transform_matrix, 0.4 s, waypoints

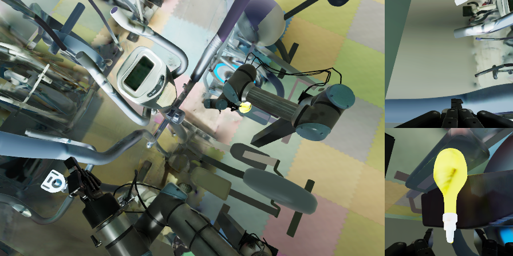R 330 -510 427, -71 -56 -41, 61 -79 2, 62. L 697 298 1518, 89 -45 9, 8 -3 -100, 1. Camera 410 191 2052, 10 -20 -97, -89 -45 0
right matrix: 0.339 0.614 -0.713 0.330 0.241 -0.789 -0.565 -0.510 -0.910 0.020 -0.415 0.427; gripper: 0.062
left matrix: -0.448 0.083 0.890 0.697 -0.894 -0.031 -0.447 0.298 -0.010 -0.996 0.088 1.518; gripper: 0.001

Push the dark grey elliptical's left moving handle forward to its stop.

right matrix: 0.337 0.614 -0.713 0.329 0.241 -0.789 -0.565 -0.510 -0.910 0.019 -0.414 0.426
left matrix: -0.448 0.085 0.890 0.720 -0.894 -0.032 -0.447 0.300 -0.010 -0.996 0.090 1.517; gripper: 0.000
